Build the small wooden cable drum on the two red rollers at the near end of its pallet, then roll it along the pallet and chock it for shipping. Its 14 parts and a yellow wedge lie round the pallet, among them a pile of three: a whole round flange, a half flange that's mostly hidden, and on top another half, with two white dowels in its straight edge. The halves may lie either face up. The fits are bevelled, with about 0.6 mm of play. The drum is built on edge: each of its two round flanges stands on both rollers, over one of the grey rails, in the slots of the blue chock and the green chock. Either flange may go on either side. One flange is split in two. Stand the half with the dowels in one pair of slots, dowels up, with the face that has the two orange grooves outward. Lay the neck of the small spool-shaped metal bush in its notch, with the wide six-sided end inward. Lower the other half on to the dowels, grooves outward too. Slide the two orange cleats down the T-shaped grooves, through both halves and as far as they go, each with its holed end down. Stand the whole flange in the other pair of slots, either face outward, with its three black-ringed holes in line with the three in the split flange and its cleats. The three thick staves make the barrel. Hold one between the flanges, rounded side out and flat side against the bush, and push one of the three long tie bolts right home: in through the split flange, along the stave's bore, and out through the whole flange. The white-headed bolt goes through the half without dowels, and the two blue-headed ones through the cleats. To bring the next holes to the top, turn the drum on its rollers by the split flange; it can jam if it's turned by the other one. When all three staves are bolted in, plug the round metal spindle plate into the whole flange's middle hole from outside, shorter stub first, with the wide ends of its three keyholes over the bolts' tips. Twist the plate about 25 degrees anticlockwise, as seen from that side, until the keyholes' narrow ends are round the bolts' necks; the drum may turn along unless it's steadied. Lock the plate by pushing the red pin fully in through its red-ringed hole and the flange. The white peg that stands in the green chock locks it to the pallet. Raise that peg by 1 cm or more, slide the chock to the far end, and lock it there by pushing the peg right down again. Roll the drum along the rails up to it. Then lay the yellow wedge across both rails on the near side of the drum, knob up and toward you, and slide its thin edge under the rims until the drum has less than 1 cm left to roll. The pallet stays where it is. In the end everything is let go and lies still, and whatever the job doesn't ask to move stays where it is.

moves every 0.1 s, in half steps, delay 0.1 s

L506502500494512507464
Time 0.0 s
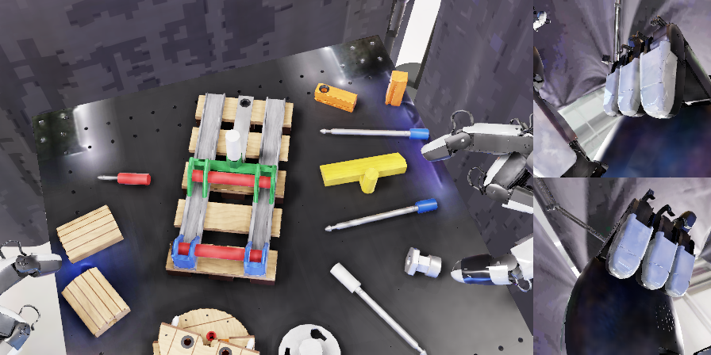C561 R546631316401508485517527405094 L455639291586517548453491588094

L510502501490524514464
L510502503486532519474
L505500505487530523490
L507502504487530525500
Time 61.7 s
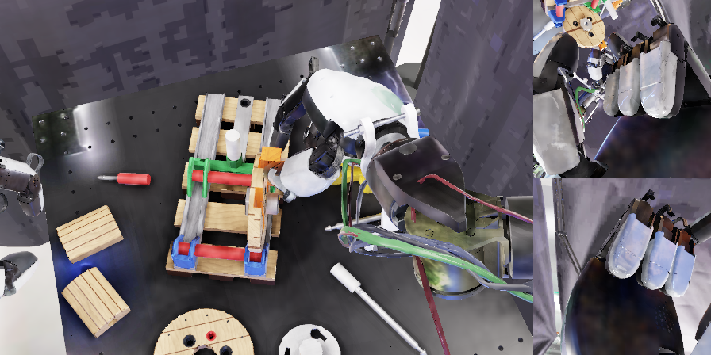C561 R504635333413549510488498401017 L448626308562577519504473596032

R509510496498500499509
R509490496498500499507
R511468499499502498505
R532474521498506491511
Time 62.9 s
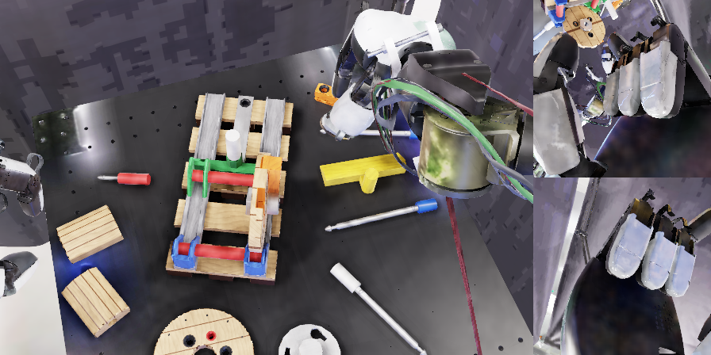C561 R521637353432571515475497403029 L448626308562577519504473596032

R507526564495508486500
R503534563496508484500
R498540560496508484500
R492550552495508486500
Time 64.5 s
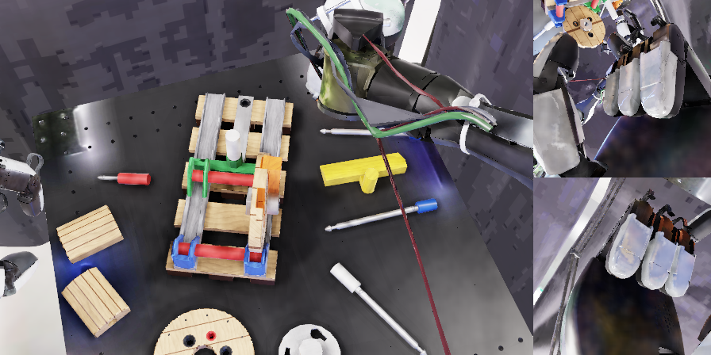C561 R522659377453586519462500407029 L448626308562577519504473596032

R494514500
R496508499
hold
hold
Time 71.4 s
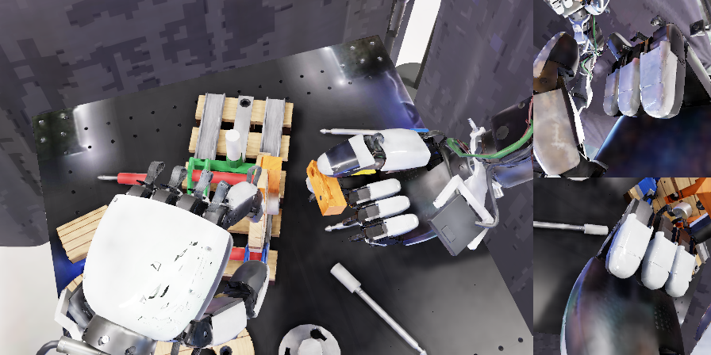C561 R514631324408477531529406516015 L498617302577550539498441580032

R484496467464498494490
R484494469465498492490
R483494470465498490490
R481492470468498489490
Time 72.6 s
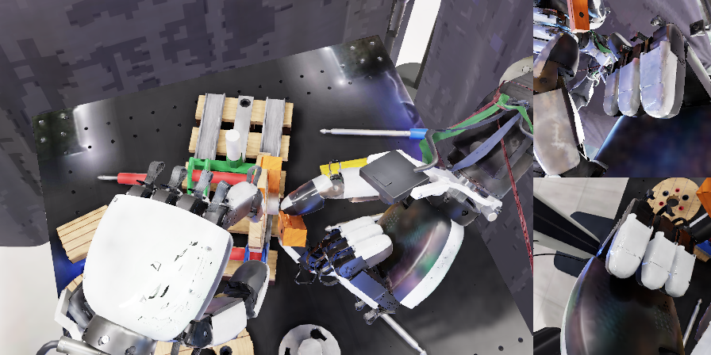C561 R506629311412532537507433574014 L498617302577550539498441580032

R484492491486500484490
R481490493488502482490
R481488493489502480490
R485490494494498490490
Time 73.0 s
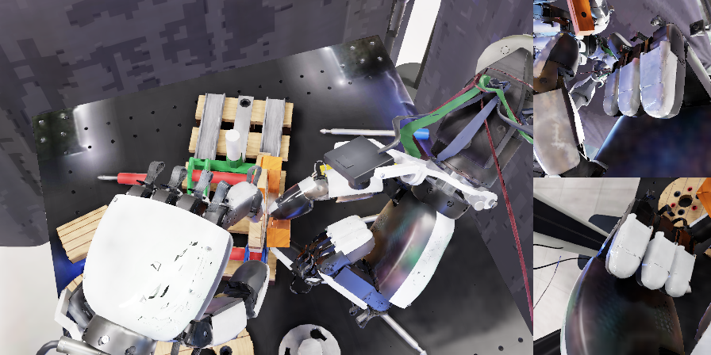C561 R504629310419547535500441581014 L498617302577550539498441580032

R491494495
R498496501
hold
hold
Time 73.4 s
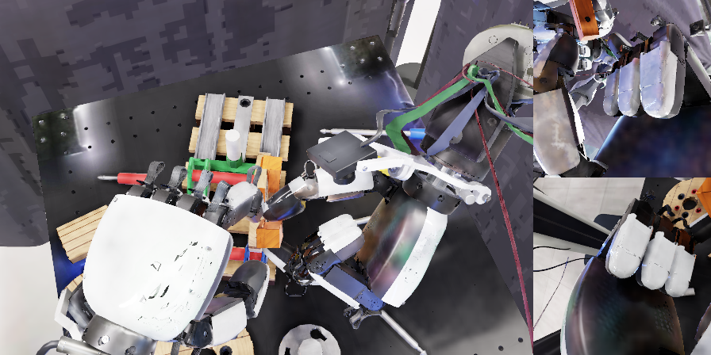C561 R503628310419548534499441581014 L498617302577550539498441580032

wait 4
L509508505498500501500
L514512508495498503500
L519512507
L519512505494500498500
L514508502
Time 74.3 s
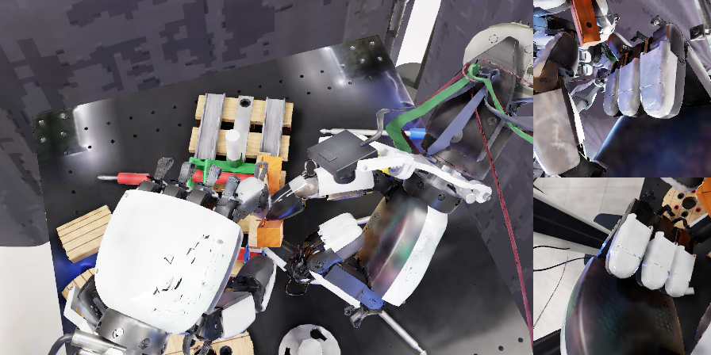C561 R503628310419548534499441581014 L500619304576552539497442582032

L512508503
L513508506
L514508508
L515506506502500501500
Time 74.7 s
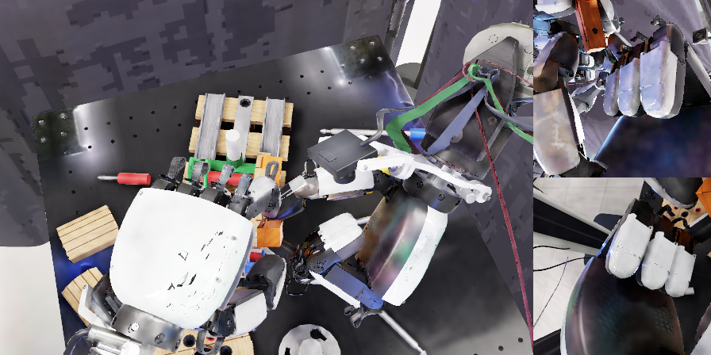C561 R503628310419548534499441581014 L502620305576552539497443582032

L510504503502500501470
L506504500500500500470
L502502501500500500482
L500500500498500499489
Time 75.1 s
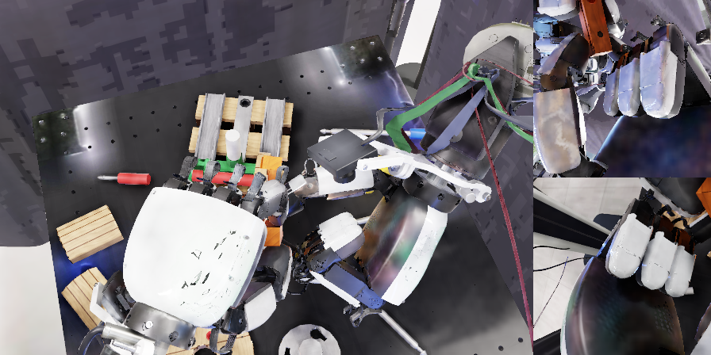C561 R503628310419548534499441581014 L504621305576552539498442582015

L500500500500500500489
L498500499500500500489
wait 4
R500502500500500500524
R500502500500500500524
R498500499500500500518
R498500499500500500512
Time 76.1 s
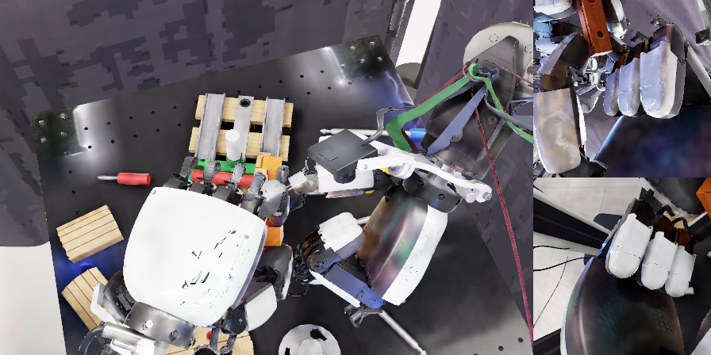C561 R503628310419548534499441581025 L504621305576552539498443582015

R500500500500500500508
R500500500500500500506
R500500500500500500505
R499500502500500500505
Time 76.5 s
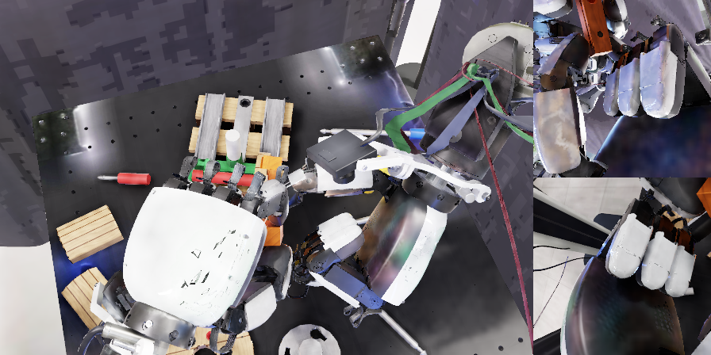C561 R503628310419548534499441581029 L504621305576552539498443582015

hold
R512494495
R523488492
R527486491
R523490498
R519492497
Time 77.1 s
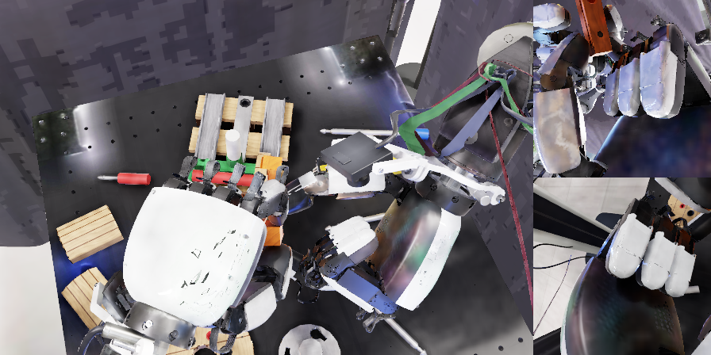C561 R506626308419548533498441581029 L504621305576552539498443582015

R516492496
R516492496
R515492498
R518492497
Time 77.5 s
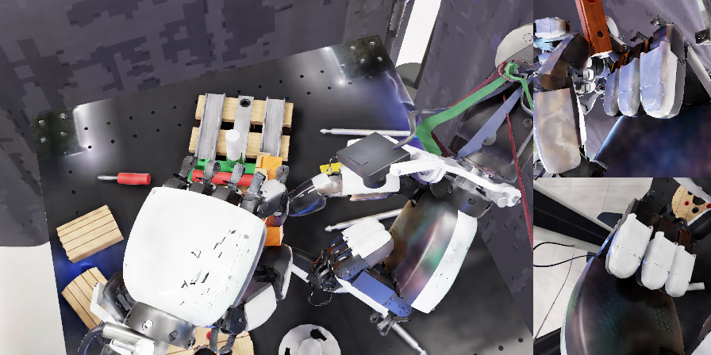C561 R508625307419548533498441581029 L504621305576552539498443582014

R515492498
R511496499
R504498501
hold
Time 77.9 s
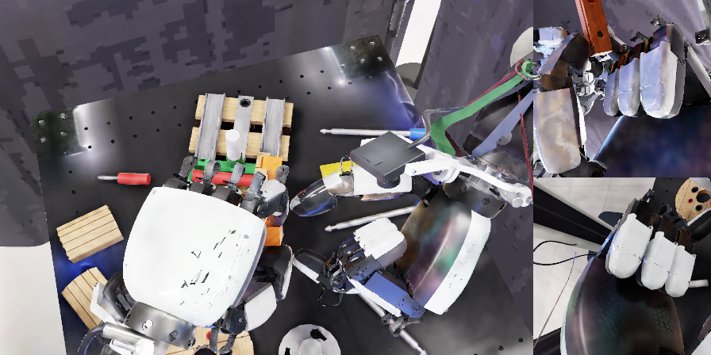C561 R510624306419548533498441581029 L504621305576552539498443582014

hold
R511502505490512499500 L501502511493514504490
R521504508478524498500 L502502521486526506490
R528506510473530499500 L494500536482526512490
R530504510473530499500 L491500541480522513490
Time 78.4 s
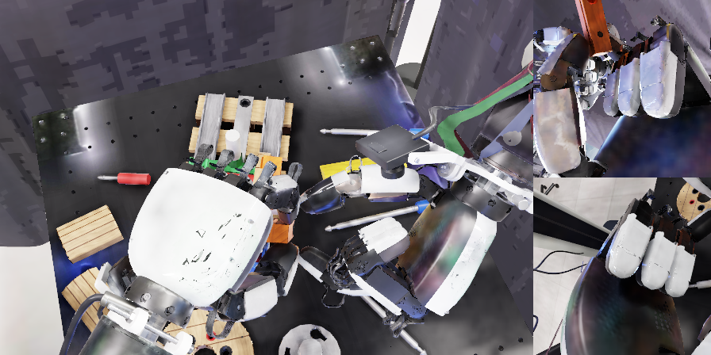C561 R513624307424553537508450586029 L505621307580556522511450586014

R530504510473530499500 L493498540473516513490
R530502512473530499500 L495500540471512515490
R530504512476530497500 L502498538468506512490
R528502512476528497500 L502500538469500514490
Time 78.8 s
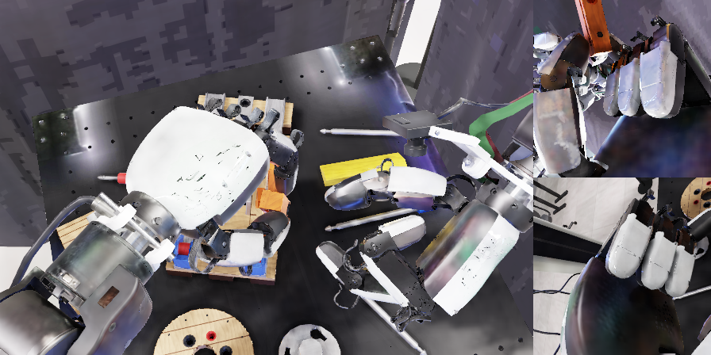C561 R518625309432561541525466591029 L504621314577564503521471593014

R528502510475528499500 L505498535468494512490
R528502510473530499500 L508498531468490510490
R530504510473530499500 L510498530470484510490
R530502512475530499500 L506502531476482518490
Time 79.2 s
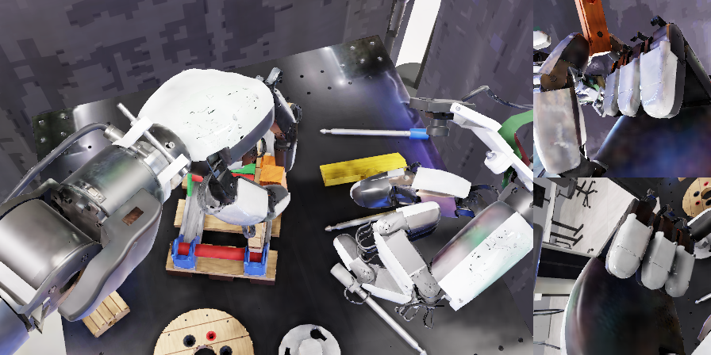C561 R523626311441569542542482589029 L505621320574567493514495599014

R530504512474530497500 L500510521488490513490
R530504512474530497500 L500518508
R528502510475530499500 L500516500
R528502510475530499500 L498508501
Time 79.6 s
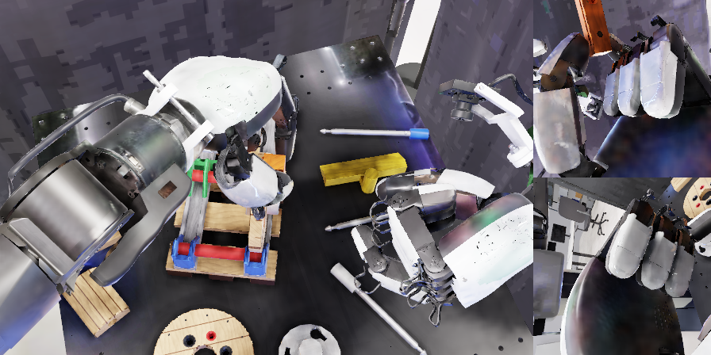C561 R528627313450577539558496581029 L504624322570571492510501599014

R530502510473530499500
R530502512474530497500
R530504512476530497500
R528502512476530497500
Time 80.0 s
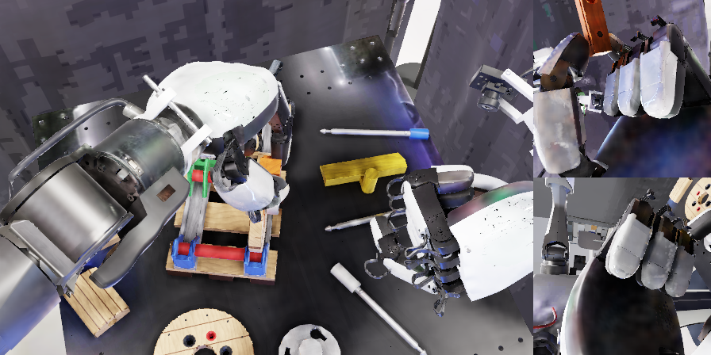C561 R533628314459584534573509568029 L504624322570571492510501599014

R528504510474530497500
R528502512475530499500
R530504510475530499500
R530504510474530497500
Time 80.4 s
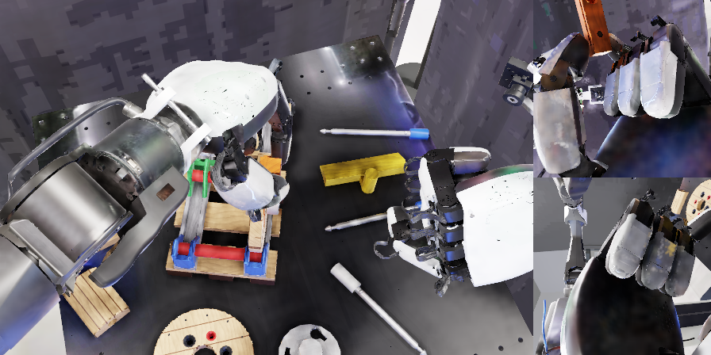C561 R538629316466590525585518550029 L504624322570571492510501599014

R530502510474530497500
R528502512476530497500
R528502512476530497500
R528502512478528498500
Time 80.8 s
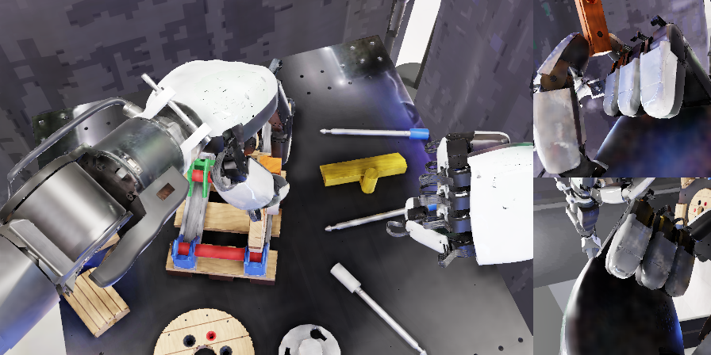C561 R543629318472595514593524528029 L504624322570571492510501599014

R528502512477528500500
R528504512475530499500
R519502507484520498500
R516500509488516499500
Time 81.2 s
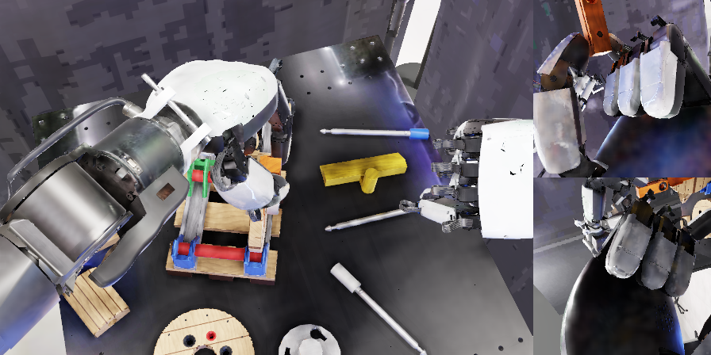C561 R548630319474597504596526507029 L504624322570571492510501599014

R516500509486518498500
R516498509485518500500
R516498511488516499500
R515500506486516498500
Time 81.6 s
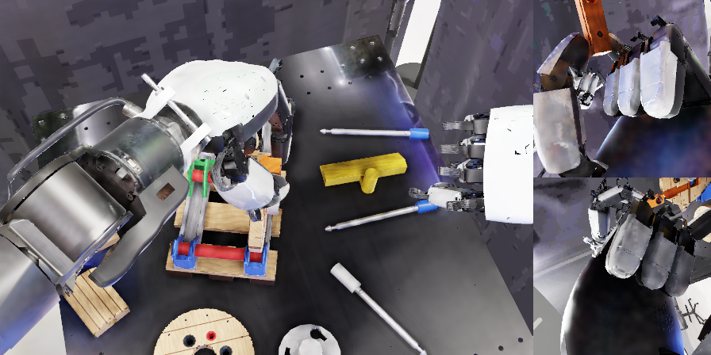C561 R550631320474597496597525494029 L504624322570571492510501599014

R516500509488516499500
R514500508492514500500
R509500507496508499500
R503500503
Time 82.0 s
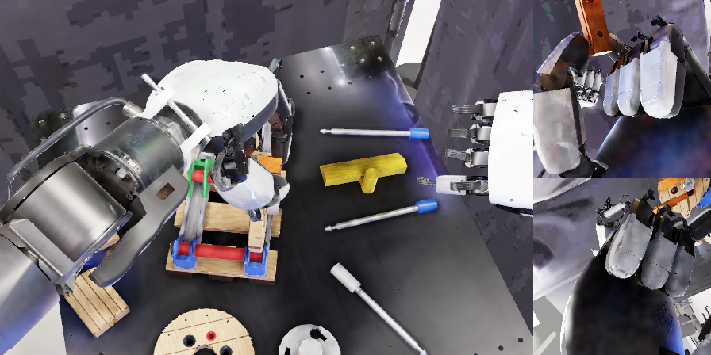C561 R553631321475596492596524484029 L504624322570571492510501599014

hold
hold
hold
L502508499501502498490
L504514499502504499490
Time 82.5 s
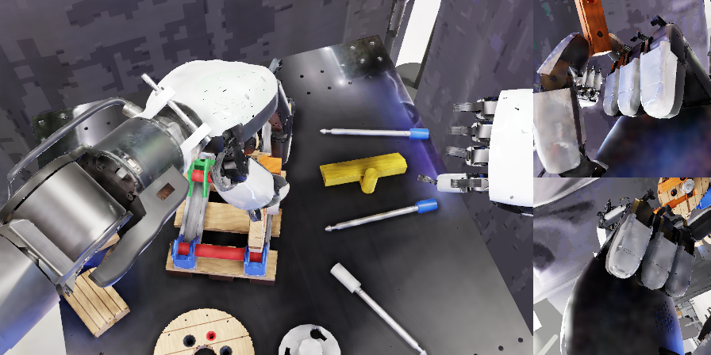C561 R553631321475596492596524484029 L504623322571570492511500599014

L502522499
L501524498
L496528499
L496528499
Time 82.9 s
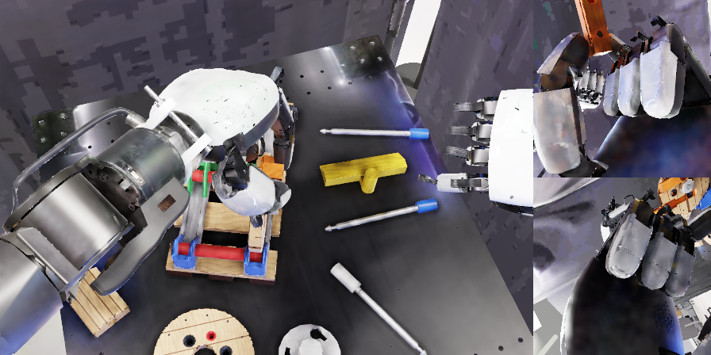C561 R553631321475596492596524484029 L504627322571570492511500599014

L496522501
L496518499
L498516499
L498520499
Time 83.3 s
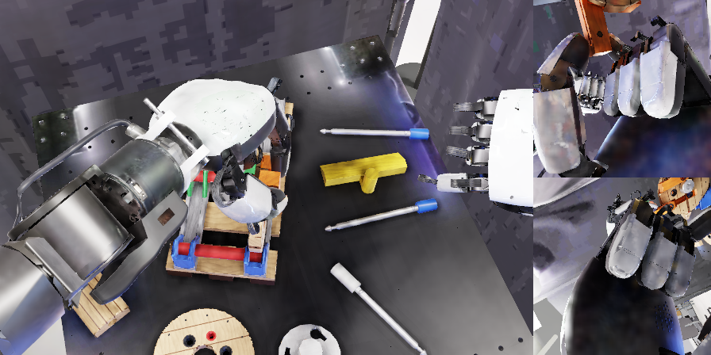C561 R553631321475596492596524484029 L504631322571570492511500599014

L498514499
L501514498
L501514498
L500514500
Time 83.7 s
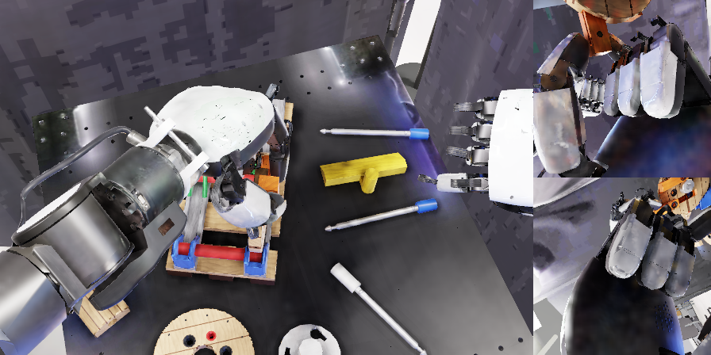C561 R553631321475596492596524484029 L504633322571570492511500599014

L500510500
L500506500
L500506500
L500506500
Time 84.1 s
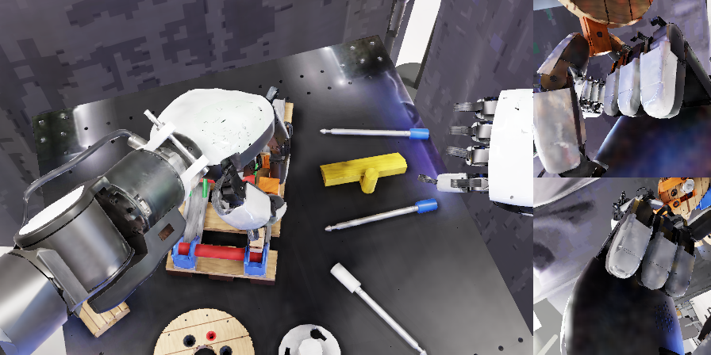C561 R553631321475596492596524484029 L504633322571569492511500599014

L500506500
L501506498
L501504498
hold
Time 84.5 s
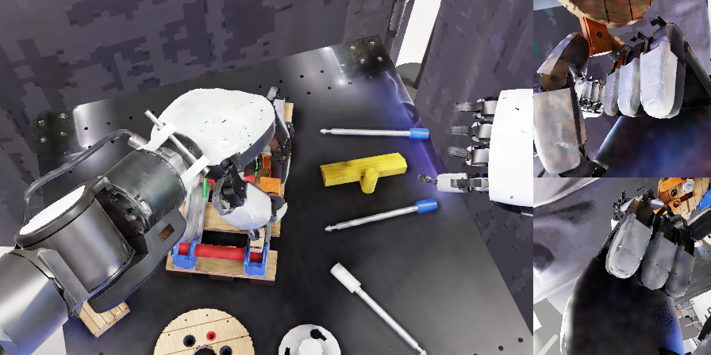C561 R553631321475596492596524484029 L504633322571570492512499599014

hold
hold
hold
hold
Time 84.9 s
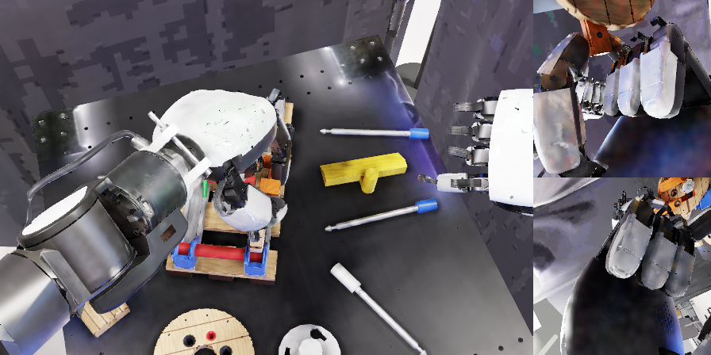C561 R553631321475596492596524484029 L504635322570571491512500599014

L501494502
L499494502
R496500501514496495494 L502500501
R489500503530492490494 L502504501
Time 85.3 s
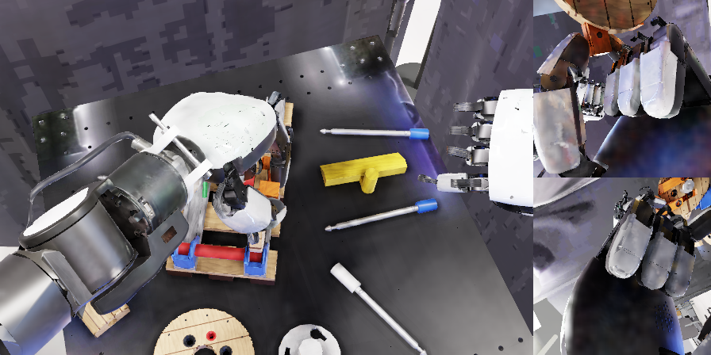C561 R553631322476597496596523486029 L504635322571570492511500599014

R484500498532490488500 L500510500
R483500495532488488500 L501512498
R485500496533488486500 L501510498499502502518
R487502494531488486500 L502508499499500502518
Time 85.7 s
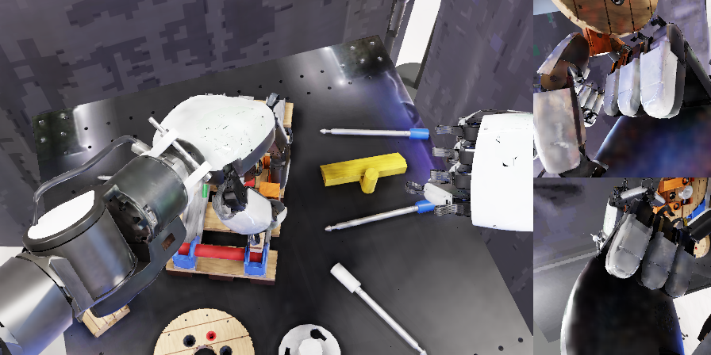C561 R549630322484597519599516499028 L504636322570571492512500599014

R485504496531488486500 L507504498498498499514
R483504495529488485500 L504506499501502502508
R483506495527488485500 L502486499501502502506
R483504495531486484500 L502466501500500500505
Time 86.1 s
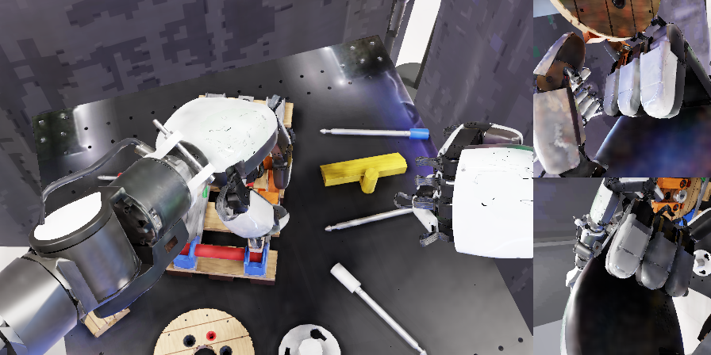C561 R547630323492591540599505510028 L504637322568572492512500599021

R485504496527486485500 L481454493505500489505
R487506494520488487500 L452458485512500487505
R488504497520490489500 L434474484512498493505
R488504497518490488500 L424484483511494497505
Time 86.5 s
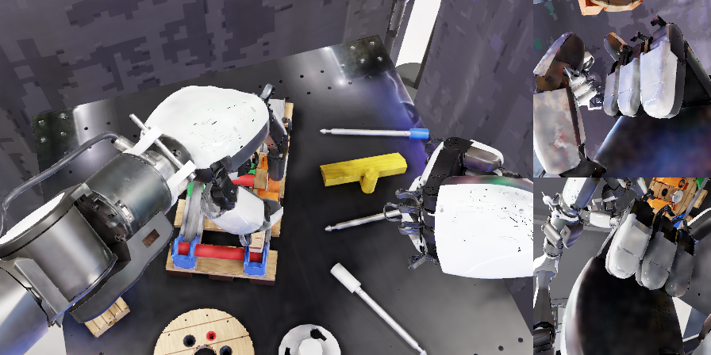C561 R545629323496583556598493518028 L499629320573568495513494599022

R489506495518490488500 L420486482511494499505
R488502499520488489500 L428488482511494499500
R489506495517490490500 L424490481510492501500
R488504497520488487500 L425490479506490500500
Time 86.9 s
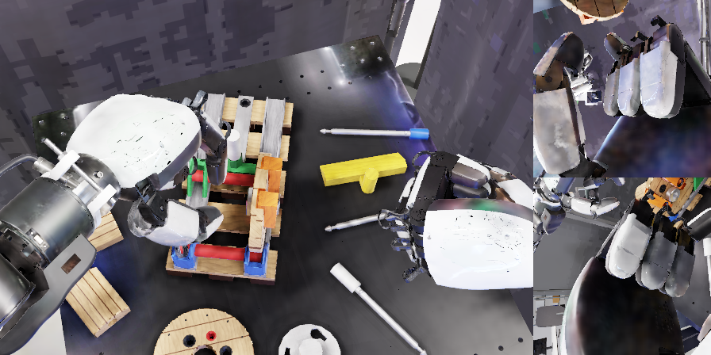C561 R543629323497573568595482524028 L486628317572569502510486599022

R491508495513492489500 L429490480506492500500
R488504499518488488500 L424494483507492504500
R488504497520488487500 L420496482509492507500
R488504497520488489500 L421496484506490508500
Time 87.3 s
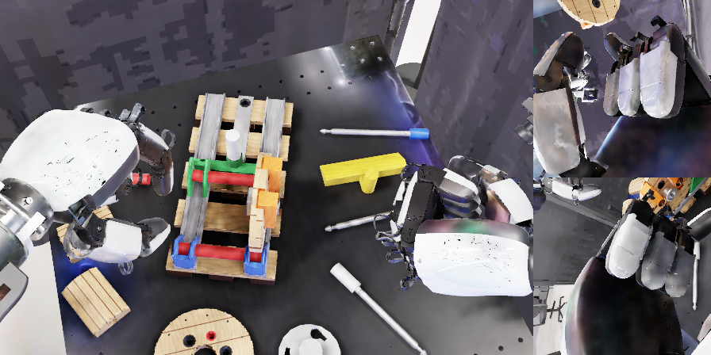C561 R541629323498564577592470527028 L473627314571570508507482598022

R489506495518488488500 L422494483506490508500
R490506497516490488500 L418494481508492508500
R490504499516490488500 L424496483508494508500
R488504499520488487500 L422496483509496511500
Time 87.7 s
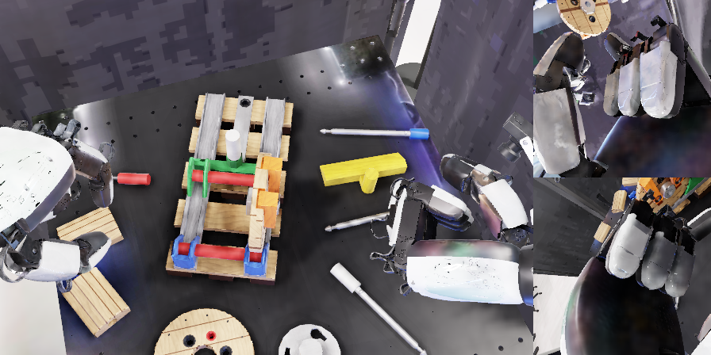C561 R540629323497554584587459529028 L460626310567573514503478598022

R488504499522486487500 L422494483511498513500
R491506495516490488500 L428494484509498511500
R492506500516490486500 L453494489507498506500
R489504503526484482500 L480496497
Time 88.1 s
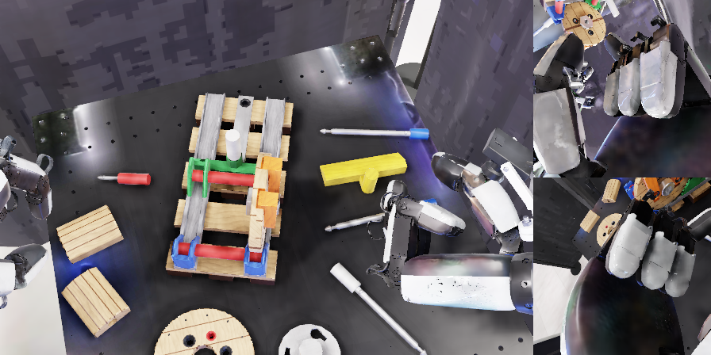C561 R538629323494541591580448529028 L447626308562576519504473596022

R485504502531480479500 L496496499
R487504501528482481500
R487504501528484481500
R487504501528484481500
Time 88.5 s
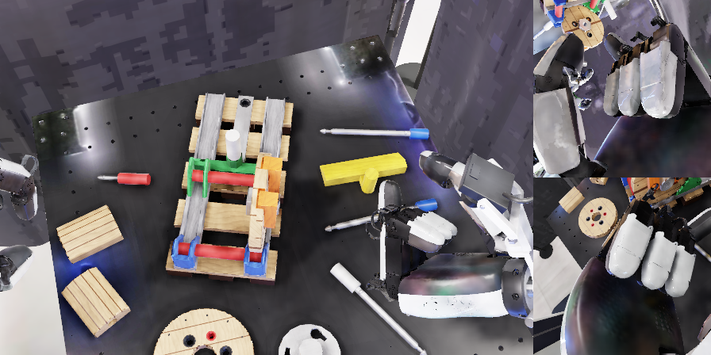C561 R535629324487523596569432526028 L447625308562576519504473596022

R487504501527482478500
R487504501527482478500
R487504503527484478500
R488506505523486477500
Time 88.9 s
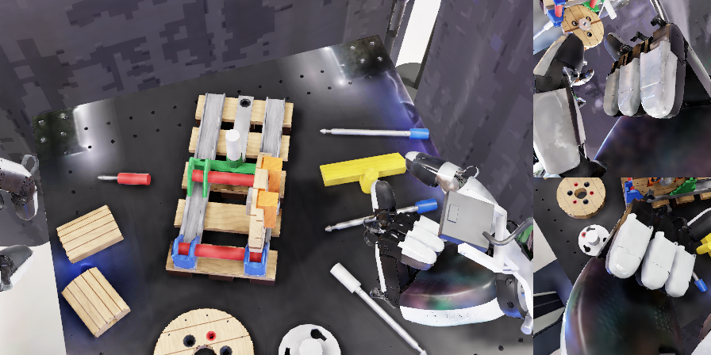C561 R532628323474503597555418517028 L447625308562576519504472596022

R490508506520488479500
R495508509517492482500
R493504509522490481500
R488500505526486480500
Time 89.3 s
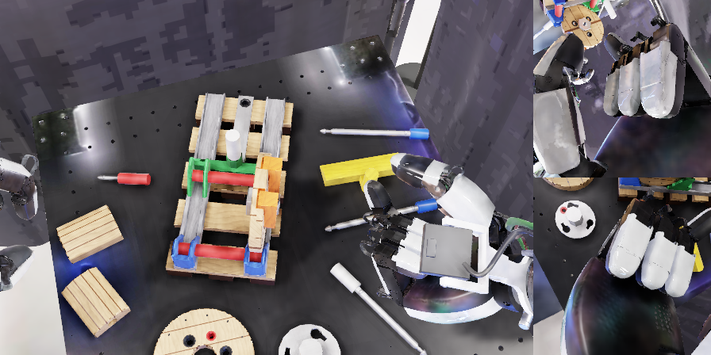C561 R530629324463491593540409506028 L447625308562576519504472596022

R486502505526484480500
R486502505526484480500
R488502505526484480500
R487500503527484478500
